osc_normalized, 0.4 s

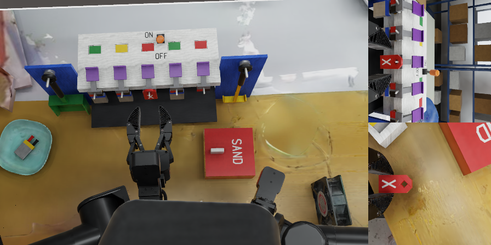R 118 -141 47, 0 0 -100, -45 -90 0, 29. L 369 66 226, 96 1 -28, 1 -100 0, 41. Camera 96 1 1104, 27 -1 -96, -4 -100 0

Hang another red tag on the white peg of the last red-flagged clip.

[0.186, 0.113, 0.027, 0.044, -0.182, 0.055, 1.00, 0.000, 0.000, 0.000, 0.000, 0.000, 0.000, 0.21]
